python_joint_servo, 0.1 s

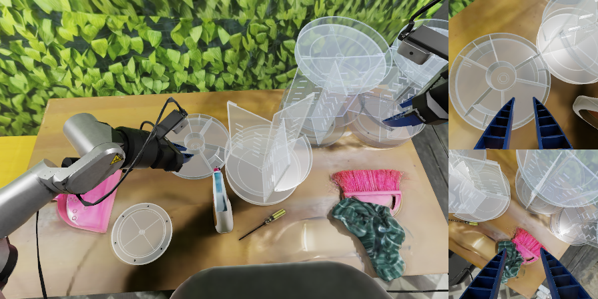R joints 5 -133 -25 -91 47 -78 66, 396 -338 343, 29 12 -95, 61 -79 9, 49. L joints -56 62 -46 -103 -99 -58 -90, 460 93 95, 31 -52 -80, -75 -65 13, 27. Camera 128 5 754, 46 -3 -89, -6 -100 0
right.servo_j([0.085, -2.319, -0.442, -1.587, 0.815, -1.354, 1.157])
right.gripper.move(0.049)
left.servo_j([-0.978, 1.084, -0.800, -1.795, -1.721, -1.009, -1.572])
left.gripper.move(0.027)

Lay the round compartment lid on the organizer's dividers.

right.gripper.move(0.050)
left.servo_j([-1.084, 1.096, -0.907, -1.756, -1.757, -1.012, -1.607])
left.gripper.move(0.025)
